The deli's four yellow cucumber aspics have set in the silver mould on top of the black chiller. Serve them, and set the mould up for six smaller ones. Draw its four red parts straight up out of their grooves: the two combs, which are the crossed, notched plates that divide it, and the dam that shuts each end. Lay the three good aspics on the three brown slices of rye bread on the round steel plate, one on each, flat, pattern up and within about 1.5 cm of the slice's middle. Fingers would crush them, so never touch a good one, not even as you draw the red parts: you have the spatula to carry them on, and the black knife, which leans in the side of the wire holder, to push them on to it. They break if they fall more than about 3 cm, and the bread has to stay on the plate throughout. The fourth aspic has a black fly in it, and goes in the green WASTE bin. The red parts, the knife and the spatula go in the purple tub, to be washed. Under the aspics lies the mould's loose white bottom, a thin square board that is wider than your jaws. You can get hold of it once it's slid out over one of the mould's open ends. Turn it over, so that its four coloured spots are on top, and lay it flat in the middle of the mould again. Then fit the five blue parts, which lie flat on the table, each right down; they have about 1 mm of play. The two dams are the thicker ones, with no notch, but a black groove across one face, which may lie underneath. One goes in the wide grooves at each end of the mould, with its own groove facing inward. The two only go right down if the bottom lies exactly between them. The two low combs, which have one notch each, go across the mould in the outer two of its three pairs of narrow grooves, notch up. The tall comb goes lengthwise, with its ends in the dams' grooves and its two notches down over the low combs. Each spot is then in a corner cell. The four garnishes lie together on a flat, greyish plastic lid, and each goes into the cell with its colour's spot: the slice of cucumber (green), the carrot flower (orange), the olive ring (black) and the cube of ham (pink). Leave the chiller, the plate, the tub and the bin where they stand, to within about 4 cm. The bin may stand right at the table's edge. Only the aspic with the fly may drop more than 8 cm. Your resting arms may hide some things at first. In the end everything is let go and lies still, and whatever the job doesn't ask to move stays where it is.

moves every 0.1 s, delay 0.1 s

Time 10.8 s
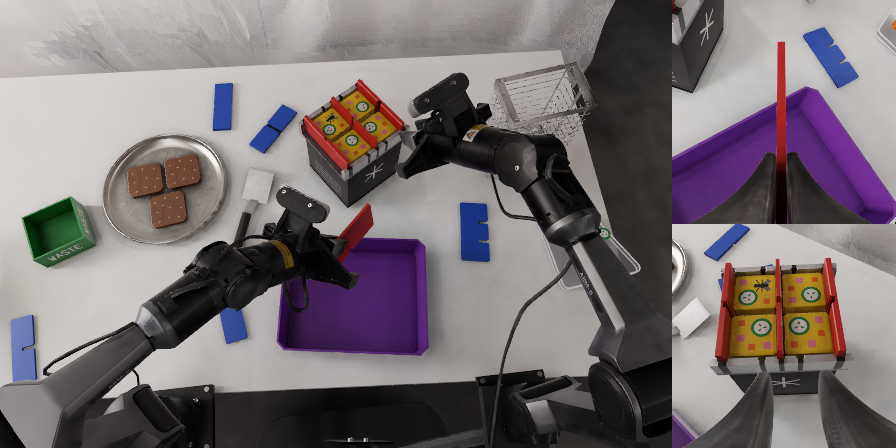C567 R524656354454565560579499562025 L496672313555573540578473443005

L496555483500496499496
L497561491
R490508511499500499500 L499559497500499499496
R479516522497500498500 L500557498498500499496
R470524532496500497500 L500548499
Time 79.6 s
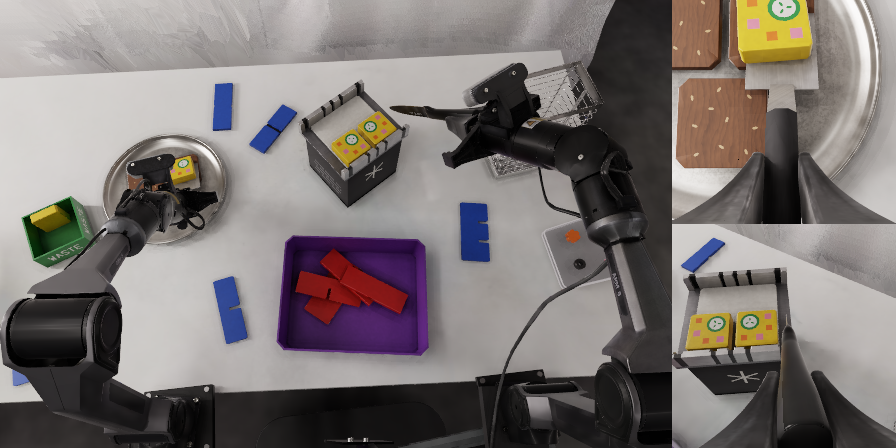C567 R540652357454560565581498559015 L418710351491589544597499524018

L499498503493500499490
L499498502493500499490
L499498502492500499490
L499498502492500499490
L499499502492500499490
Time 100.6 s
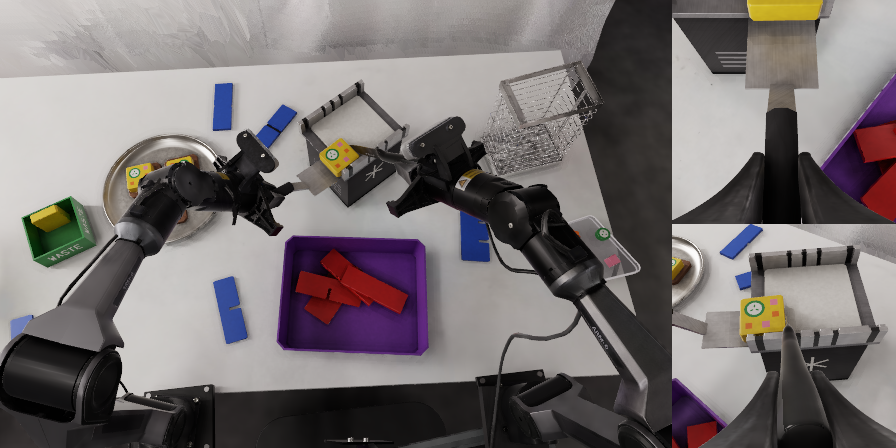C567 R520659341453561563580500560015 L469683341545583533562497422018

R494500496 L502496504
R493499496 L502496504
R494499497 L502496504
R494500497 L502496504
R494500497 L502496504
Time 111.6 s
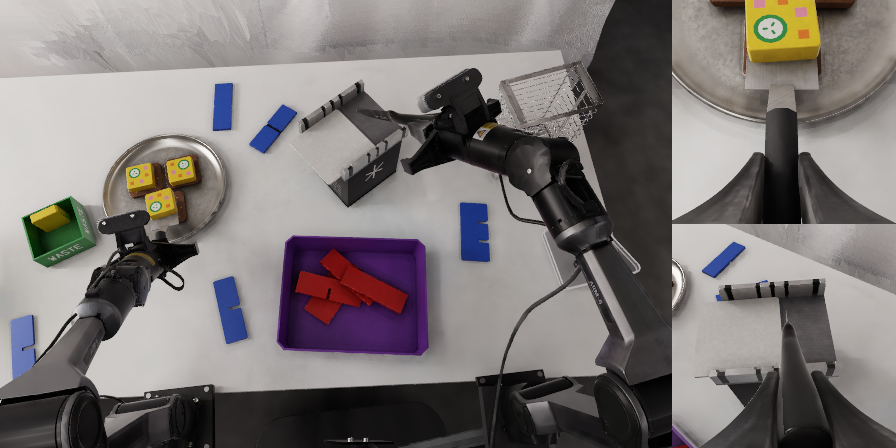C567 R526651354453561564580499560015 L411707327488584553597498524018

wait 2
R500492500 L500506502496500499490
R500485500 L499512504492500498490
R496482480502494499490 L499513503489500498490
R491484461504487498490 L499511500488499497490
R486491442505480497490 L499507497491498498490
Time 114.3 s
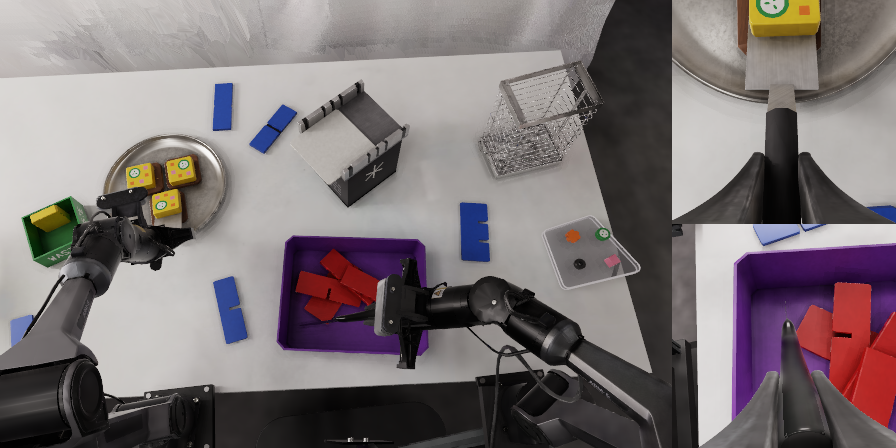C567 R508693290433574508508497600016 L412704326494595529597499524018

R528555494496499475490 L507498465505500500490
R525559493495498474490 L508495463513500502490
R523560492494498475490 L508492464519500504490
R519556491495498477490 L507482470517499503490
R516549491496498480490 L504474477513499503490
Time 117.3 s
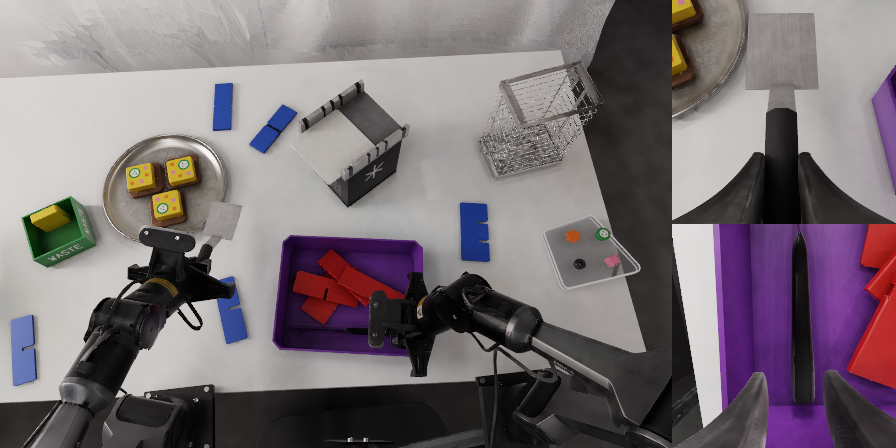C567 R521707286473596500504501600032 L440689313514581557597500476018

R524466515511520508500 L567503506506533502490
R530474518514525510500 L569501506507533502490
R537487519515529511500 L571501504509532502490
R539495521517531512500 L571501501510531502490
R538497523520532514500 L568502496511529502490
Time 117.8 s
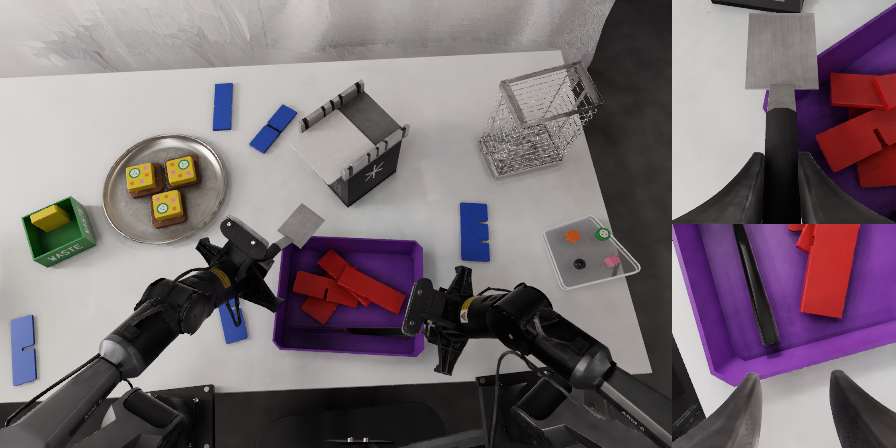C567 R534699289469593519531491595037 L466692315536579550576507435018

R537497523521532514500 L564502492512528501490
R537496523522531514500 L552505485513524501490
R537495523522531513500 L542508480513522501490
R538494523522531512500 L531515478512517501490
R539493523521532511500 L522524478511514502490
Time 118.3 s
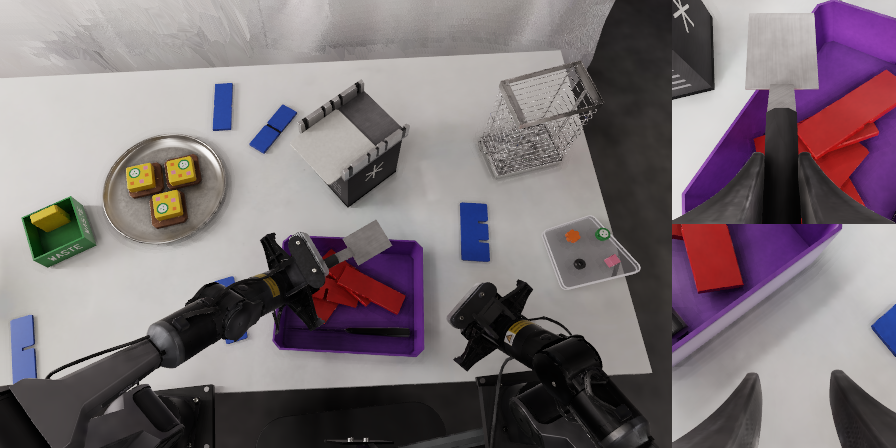C567 R549702294470582549565480573037 L488693312551573546549519415018

R541494523519533510500 L514532483509510501490
R543494523518534509500 L510535487508507500490
R546493522514535508500 L508536492505505498490
R549493522511535507500 L507536495503503496490
R551494522507535506500 L506535496499501494490
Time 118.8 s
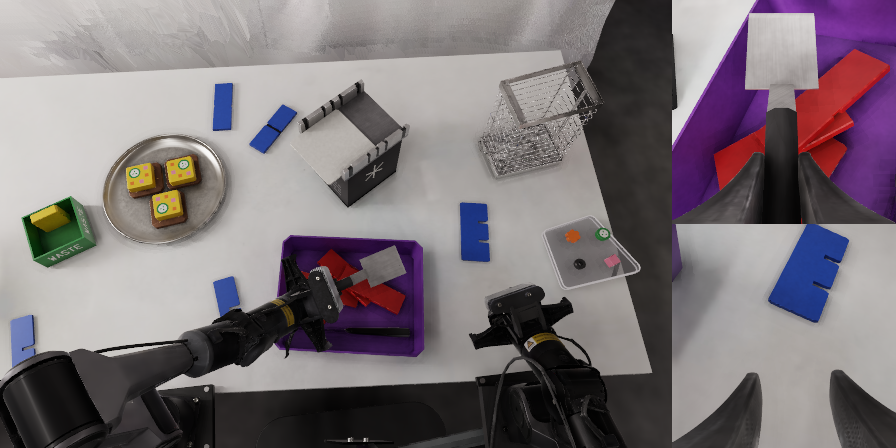C567 R568706301494569572594480528037 L493706306556568547537531412018

R553496521505535506500 L506534496496502493490
R556497522505535507500 L504523496496502494490
R560496523506536508500 L502512496498501496490
R565494527509536508500 L499508495498501499515
R569493529511536508500 L497507495498500501515
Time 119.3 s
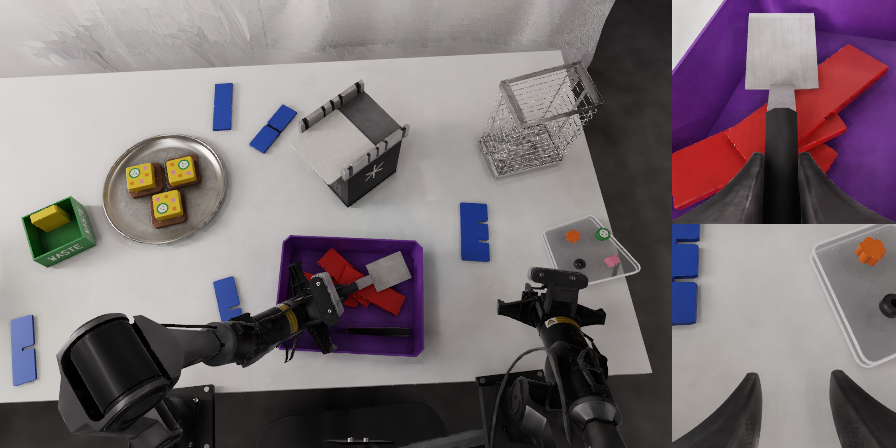C567 R588711305522574564597488481037 L496714306562564546538527411019

R561492528513529506500 L496496495493500498513
R552491525513522504500 L495485494488500495500
R534489519511513501500 L494476493487501496500
R521486516509507499500 L495471494490502498500
R511486514508503497500 L496468497495502500500
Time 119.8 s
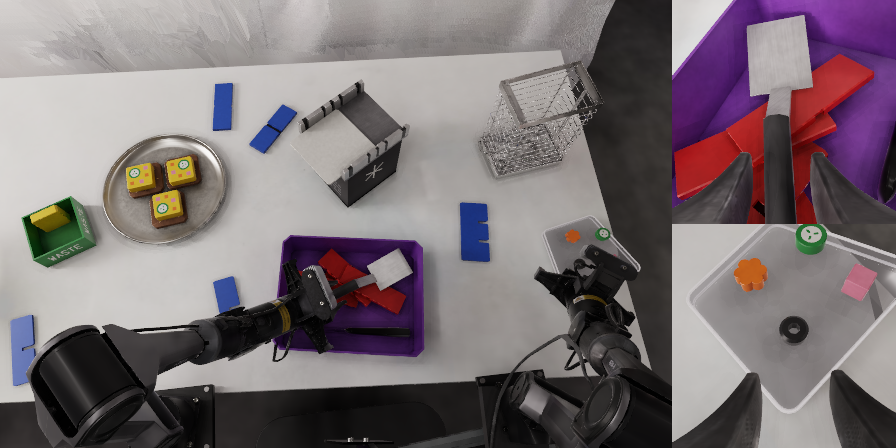C567 R606714311535574557586498449037 L495711305564566540540517410032

R509487512507501497500 L496466500500500501500
R509487512507501497500 L495468503501498501500
R508487511507501497500 L494470507501496500500
R506488510506501498500 L493475510499494497500
R504492506504501498500 L492478513498493495500
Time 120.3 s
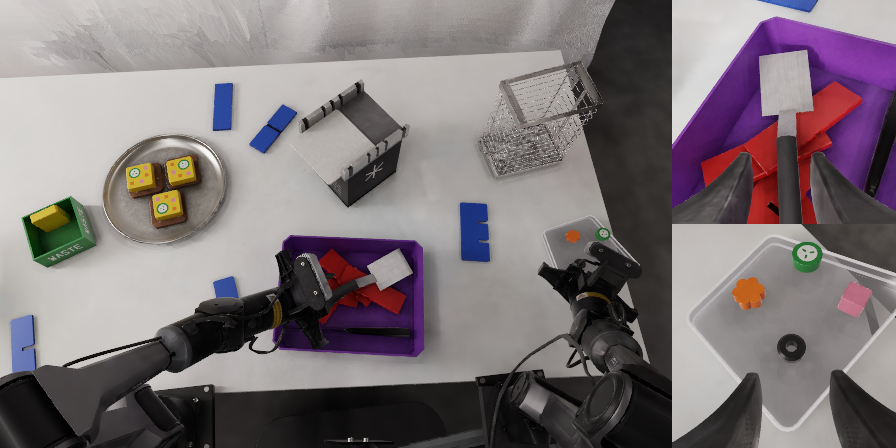C567 R608712313537571560585499448037 L493697305565566538540513409032

R503496503 L492481517495491491500
R501498501 L492483520493490488500
L493486523489489484500
L493488525486488481500
L493492529483487478500
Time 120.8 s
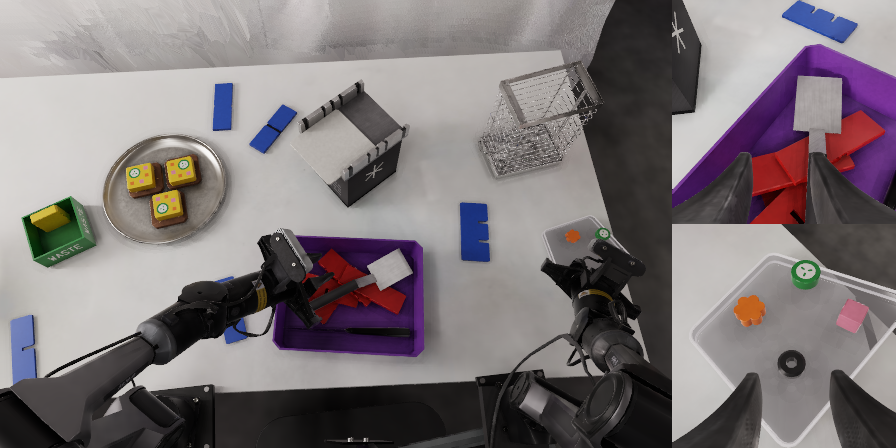C567 R609710314538569561585500447037 L489691313568560542554499416032

L492495531480486477500
L491495533478485475500
L491494534478485474500
L491494534478485474500
L491494534478485474500
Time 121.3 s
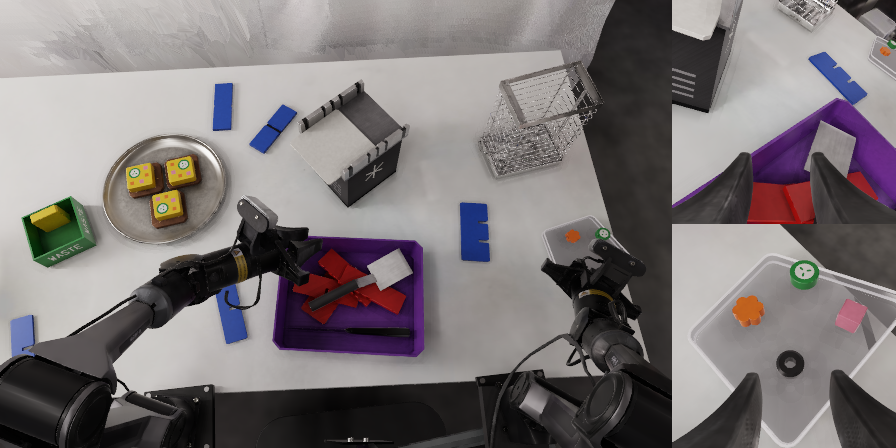C567 R609710314539569561585500447037 L484689325576548543564459435032

L490495534478485474500
L490495535478484474500
L490495535478484475500
L489494536478484475500
L488494536478485474500
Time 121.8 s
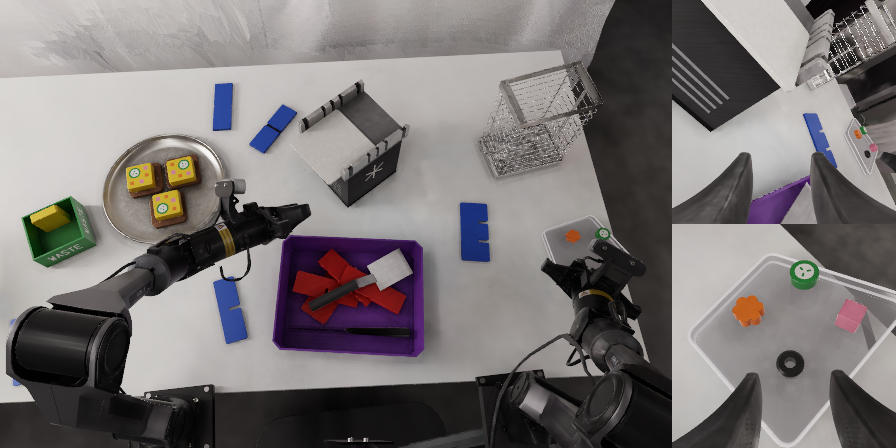C567 R609710314539569561585500447037 L479689339580535549554423468032

L488495536478485474500
L492496535480486476500
L496497533482487478500
L506499529488491485500
L514501525493495490500
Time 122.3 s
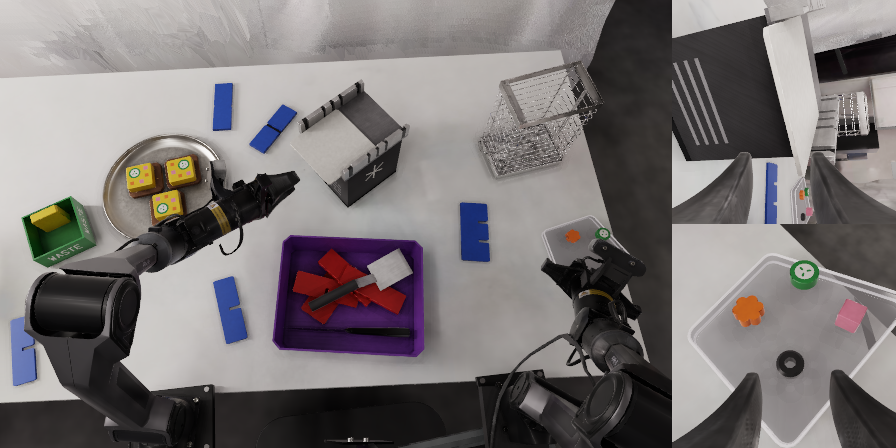C567 R609710314539569561585500447037 L475688352578525557532405499032

L513500516497498495500
L510501507
L504501502
L503502501
L502502501
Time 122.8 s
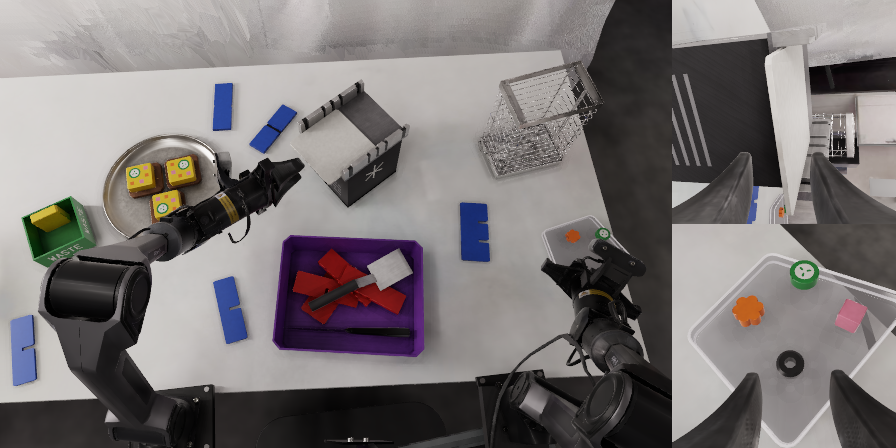C567 R609710314539569561585500447037 L477688358577522560523403506032

L502502501
L502501501
hold
hold
hold
hold
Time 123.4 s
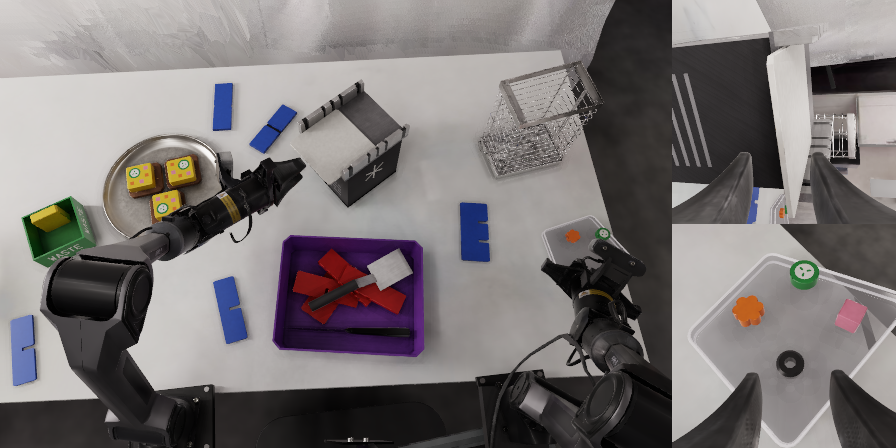C567 R609710314539569561585500447037 L478688358577522560523403506032

R503509506499499500500 L509501507498499494500
R506518513 L519502514495498488500
R508524516 L524502516497498487500
R509522517 L524500516501499488500
R509518516 L515497510503500492500
R508517514 L508495505503500496500
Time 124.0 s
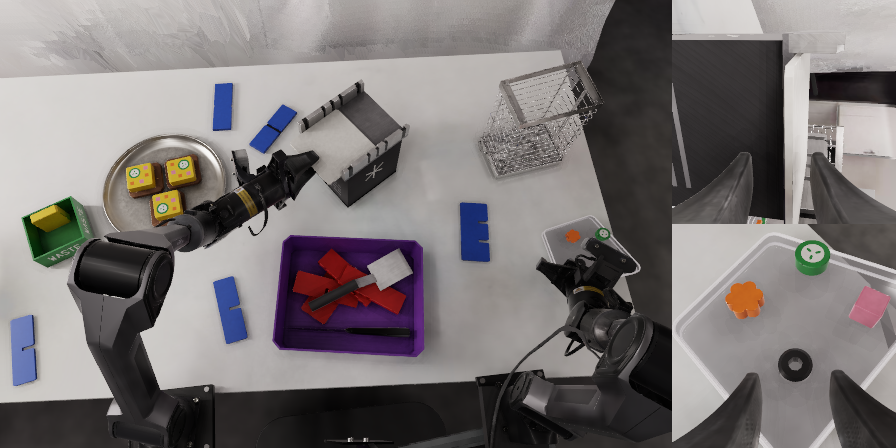C567 R610718317537571560585499448037 L485691364577516561512401510032

R507510510 L502495501503500498468
R505504507 L501495500503501499468
R504500505 L501496499502501499482
R503501504 L500504498
R503501504 L499509497498500503500
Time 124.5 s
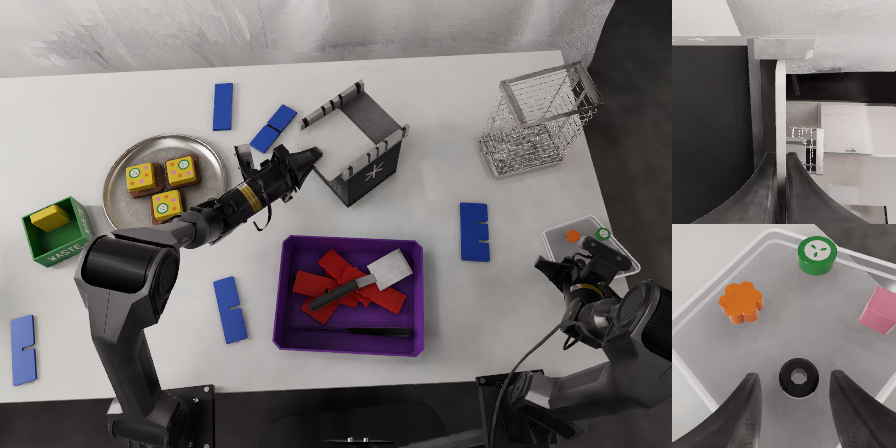C567 R611722319538570561585499448037 L486687366578509562506400506004

R503500504 L499509497498500503500
R502500502500499500478 L499508497498500503497
R501501501500499501478 L499508498498500503497
R500501500500500501488 L499507498
R500501500500500501495 L499506498
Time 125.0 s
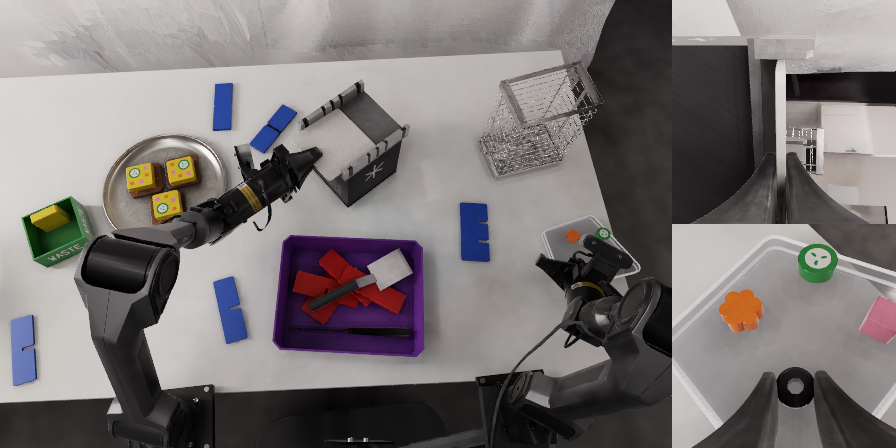C567 R612722320538569561585499448020 L486687366578509562507400506004

R499501499500500501495 L500505498
R499501499500500501495 L500505498
R499501499500500500505 L500505499
L500504499
R499484499 L499491499507502506497
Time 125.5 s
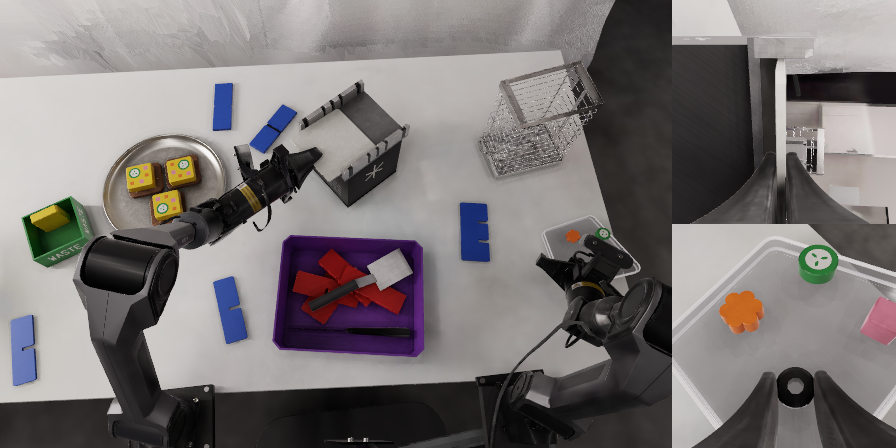C567 R612722321538569562585500448020 L486687366578509562507400506004

R499466499 L498479500514503512497
R492452501499497499500 L498469500523504518497
R484447504499493498500 L499462500529504521497
R468454508499486497500 L500459501533505522497
R455461512499480496500 L500457502535505522497
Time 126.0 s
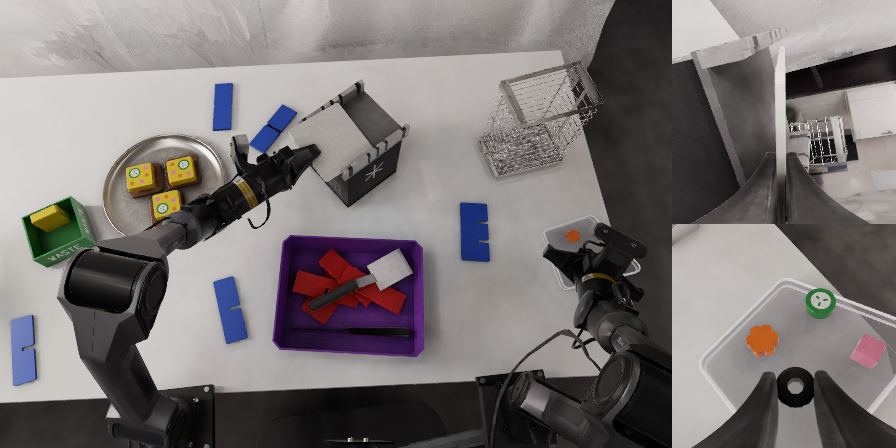C567 R609707321536569563588499452020 L486682364578515561528405488004

R443468516500475495500 L500457503535505521497
R437470518500472495500 L501458504536505520497
R435470519501471496500 L501465504539506522497
R435470519501471497500 L501470505543506524497
R435470519500471499500 L501475505548507528497
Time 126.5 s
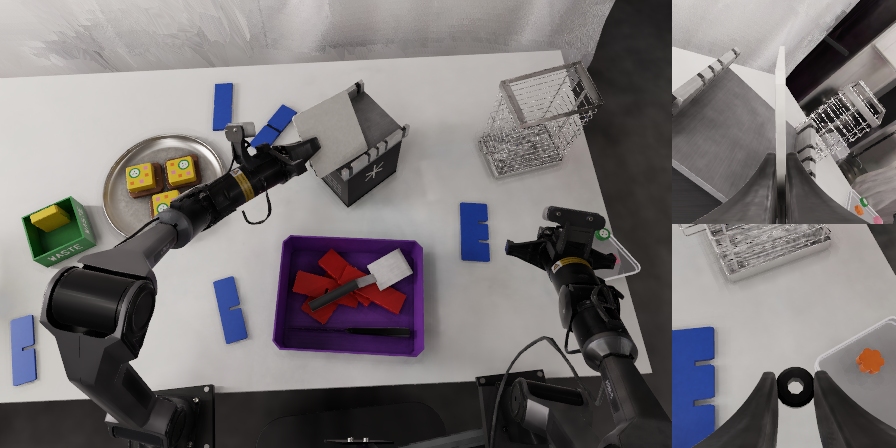C567 R585695328515568572599493486020 L486675363578518560555434449004

R434471519500471501500 L500479505551507531497
R432471519499470502500 L499482505553507532497
R430471519499471503500 L499484506553507533497
R430473518499471503500 L498485506552507533497
R431474517498472503500 L498485506551507532497
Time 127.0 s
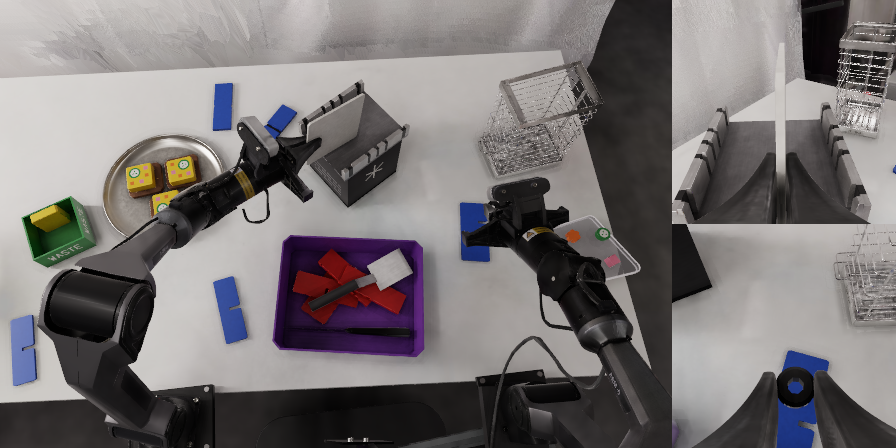C567 R559684336485568572596493526020 L487672363578517560559509420004

R434475516499473504500 L498485506548506529497
R438476514499475504500 L498484506544506526497
R448480511500479504500 L509484513540506522497
R457483508500483504500 L521483519537506520497
R473489503500489503500 L528482523534506517497
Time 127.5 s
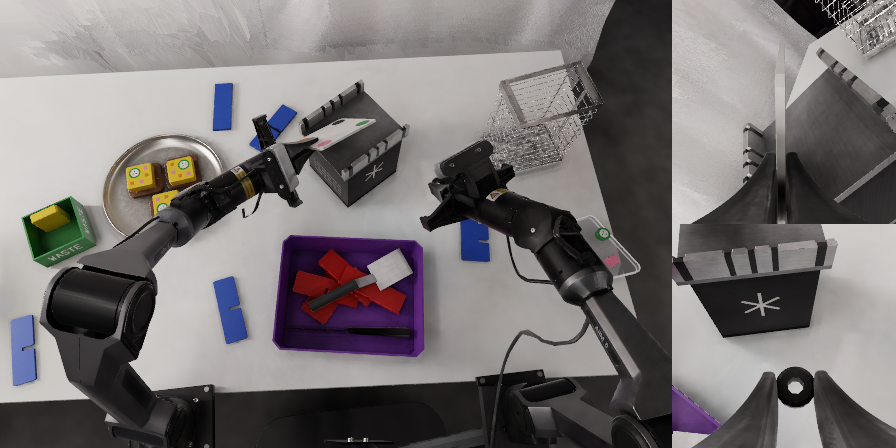C567 R536675342460568561583497556020 L487676365576522561528574439004

R485493500500494502500 L532481523531505515497
R492496498500497502500 L523477516522504506497
R494496498 L514474510513502498497
R495496499 L508471506507501493497
R495497498 L506470505505501491497
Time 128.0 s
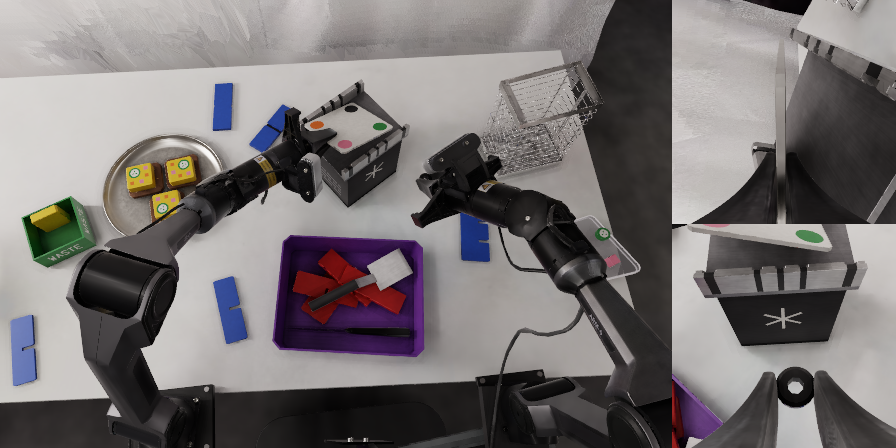C567 R532674343456568559579499561020 L494680370574525562502592460004

R496497499 L506470505504501490497
R497498499 L506470504504501490497
R498498500 L506472503504501491497
L505477501503501493497
L503484499502501495497
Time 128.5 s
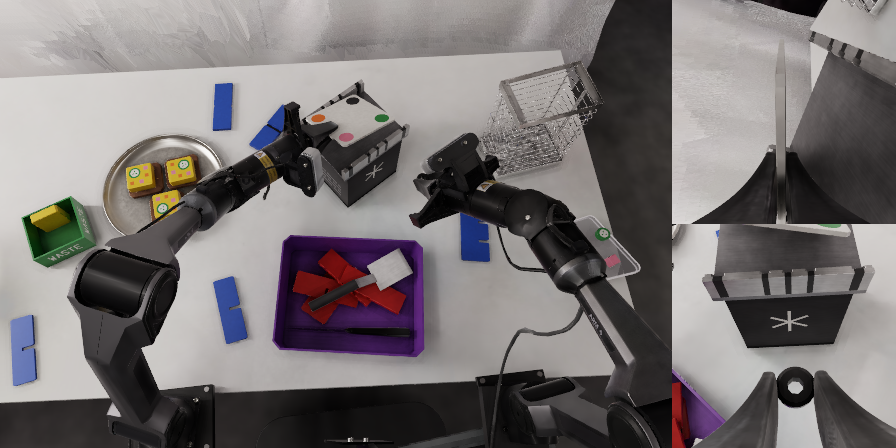C567 R530673342454567558578500562020 L494676372575521563506592462004

L502491498502501497497
L501495498
L500497499
hold
hold
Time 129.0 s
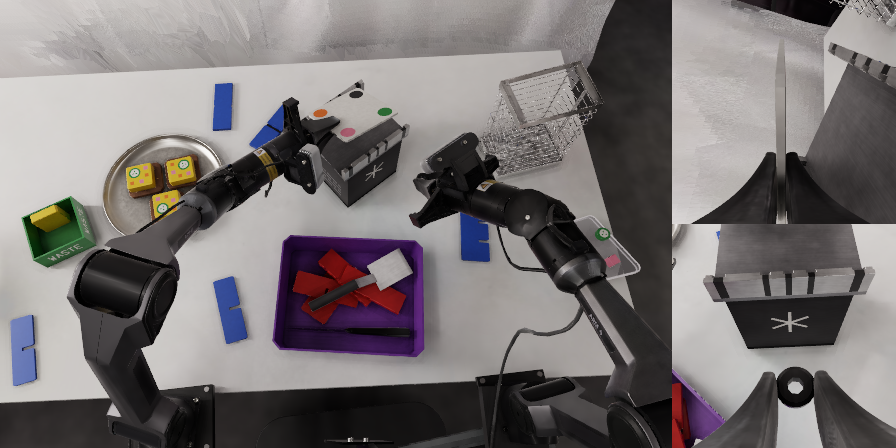C567 R530673342454567558578500562020 L495673372576516563510593464004

hold
hold
hold
L504512503499499501497
L508523506499498501497
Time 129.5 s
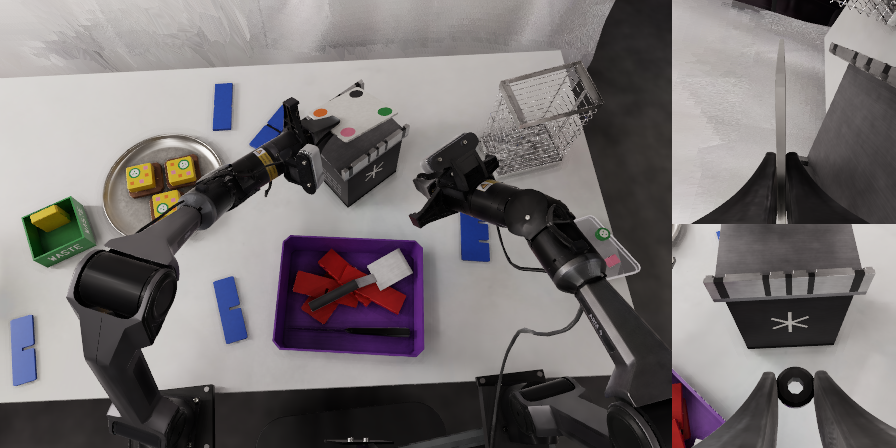C567 R530673342454567558578500562020 L495673372576516563509593465004

L507527507502498503497
L504527507506499506497
L501521506510500508497
L500517504512501509497
L501516502512502510497
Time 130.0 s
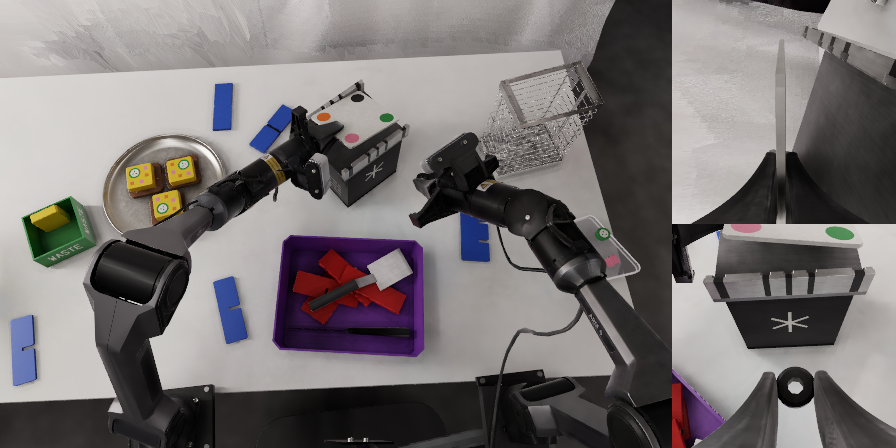C567 R530673342454567558578500562020 L497680374574516565503596472004

L501518501511502510497
L500519500511502510497
L500520499511502510497
L500517500507501507514
L500514500502500504511
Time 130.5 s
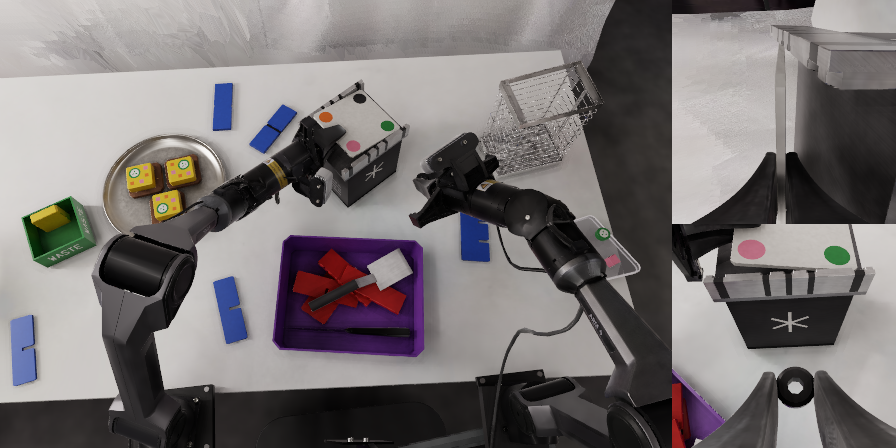C567 R530673342454567558578500562020 L497683374575515565491599488004

L499511500499500502508
L500510499
L500510499
L500510499
L497510497496501503500
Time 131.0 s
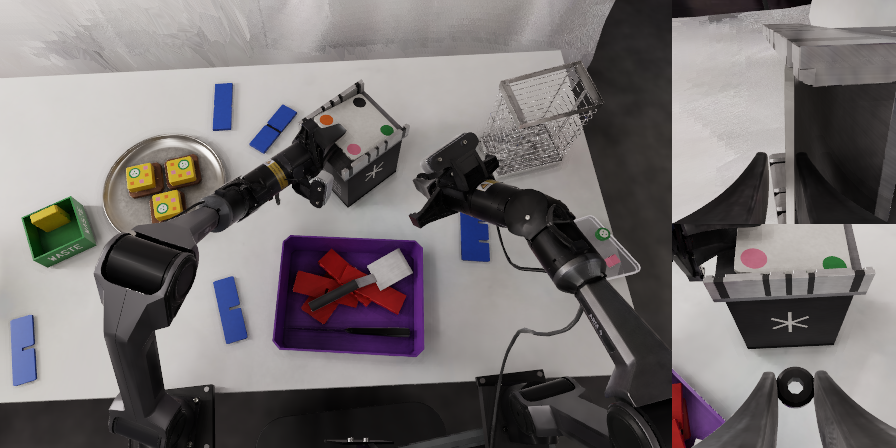C567 R530673342454567558578500562020 L497685374575515565488599492014

L493508495495501506500
L490506494493502508500
L489504493493502509500
L486503493493501508500
L486501493494501508500
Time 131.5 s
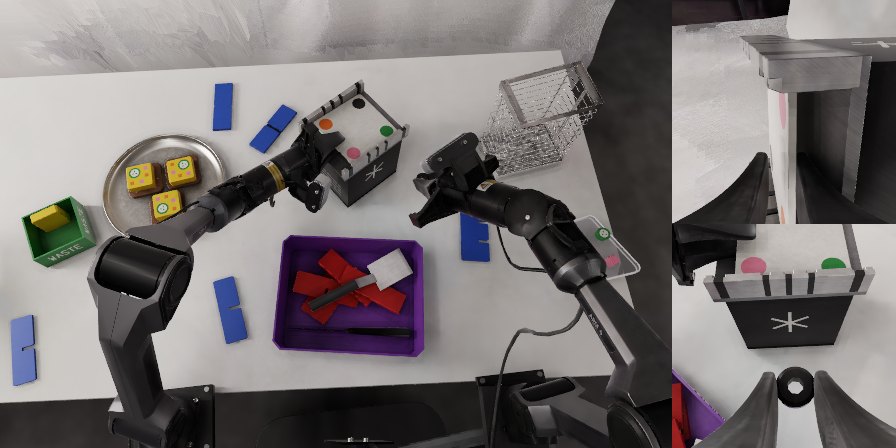C567 R530673342454567558578500562020 L496687371575524561481597485014

L484500493496500505500
L483500492498499503500
L480498490
L478496488
L471490482
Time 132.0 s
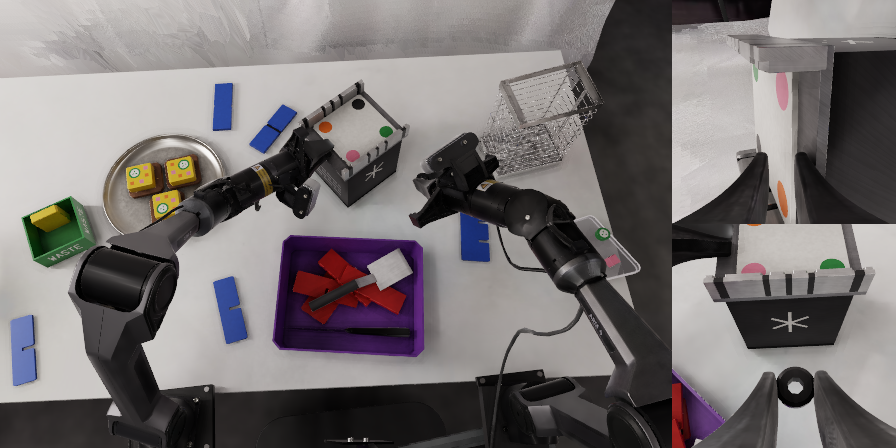C567 R530673342454567558578500562020 L491688368575530559477595480014

L466485477
L463484477500499502540
L463485480499497501540
R492502517 L464493498494487500532
R483503534 L466500514490479498512
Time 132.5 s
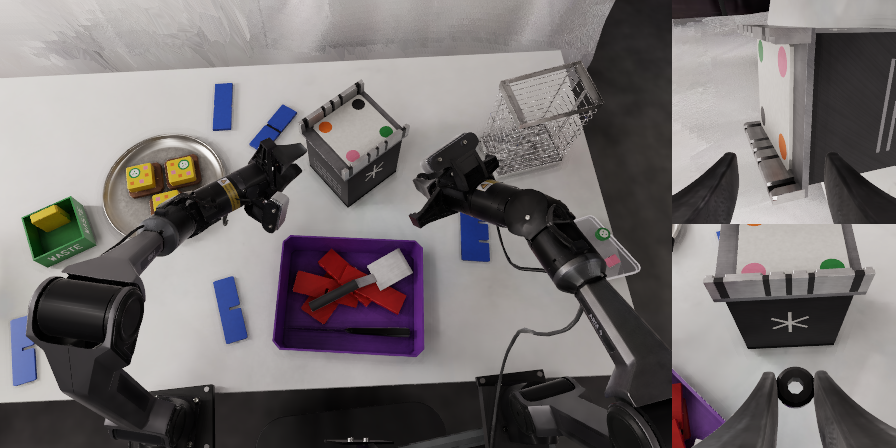C567 R530673343454567558578500562020 L478682359572531562477595479052

R475505553 L467506529487472497500
R472506563 L468510537485468495500
R471506568 L472510539484468493500
R470506570503501500500 L475509541483468492500
R471506566503501500500 L476513540482469490500
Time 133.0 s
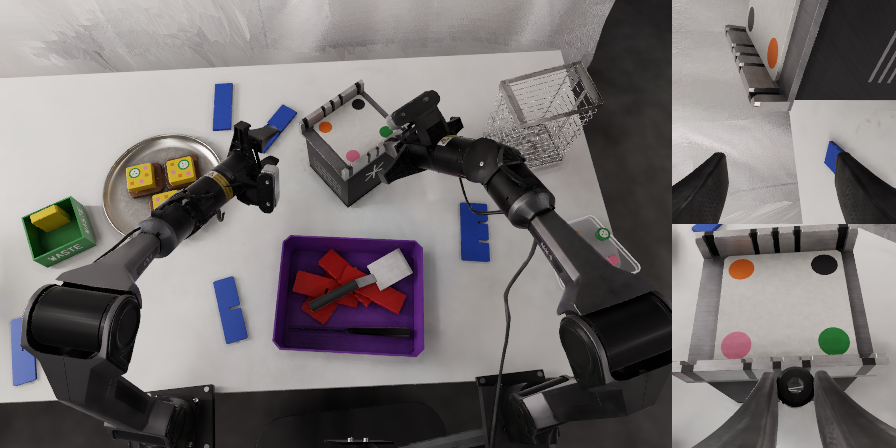C567 R519676361453568556577501563020 L466684368551539577491591460060

R473506562 L478515538482469489500
R478505550 L480516536482470487500
R482505539 L482516535481471486500
R490504522 L484516533481473485500
R496502509 L485516532481473483500
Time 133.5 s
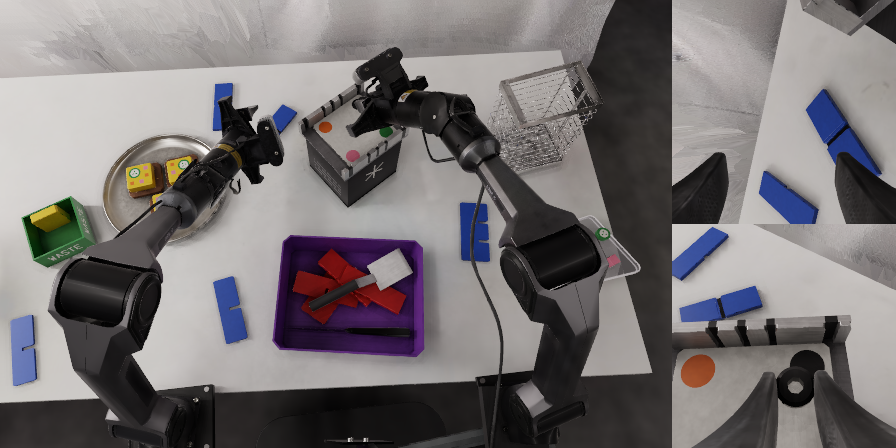C567 R507679387453566559578500563020 L457690385522553582528577442060

L488517530482475482500
L490517528482477481500
L493517525483479480500
L495517524483481480500
L499519523482482479500
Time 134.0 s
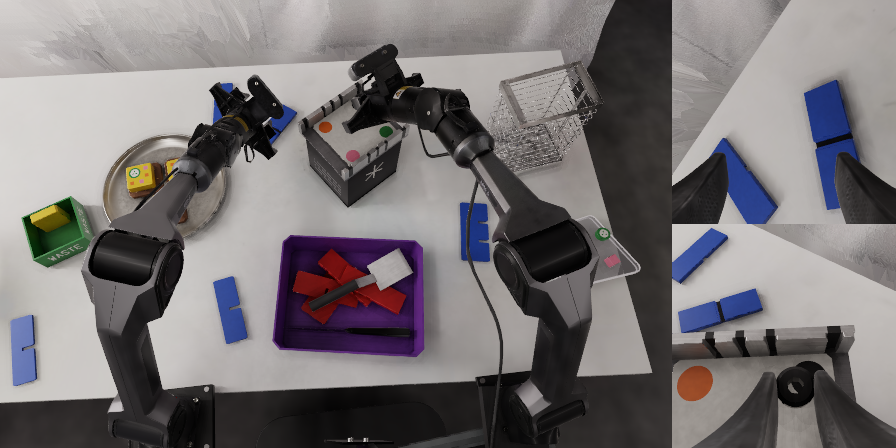C567 R506679388453567558578500563020 L455697396512566574561554442060

L502521522482483477500
L510524519482486476500
L516526517482489476500
L518524513484492479500
L518521509486495482500
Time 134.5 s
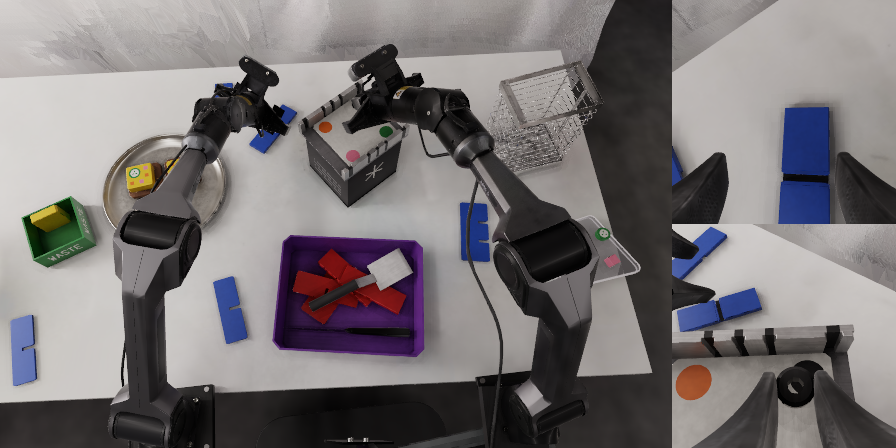C567 R506680388454567558578500563020 L459707406521577560586516451060

L511512504491497489500
L504504501495498494500
L499499501498499498500
L497496501
L497497501
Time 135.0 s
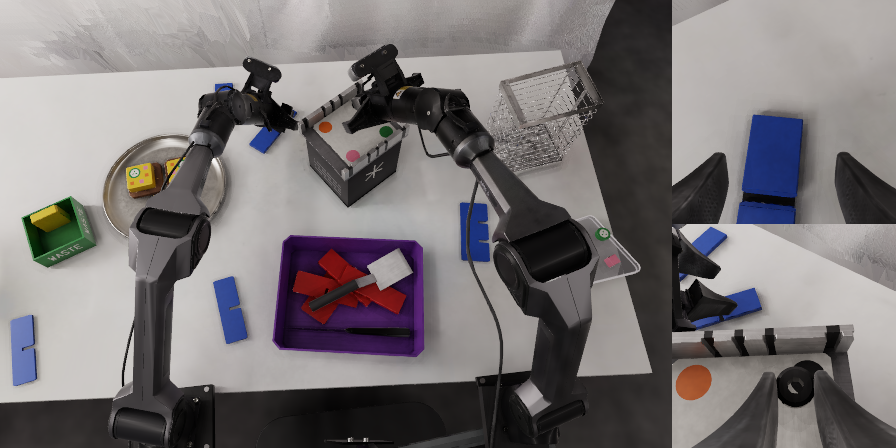C567 R506680388454567558578500563020 L463712408528579554588500453060

L497497500
L497498500
L498498500
L499499500
hold
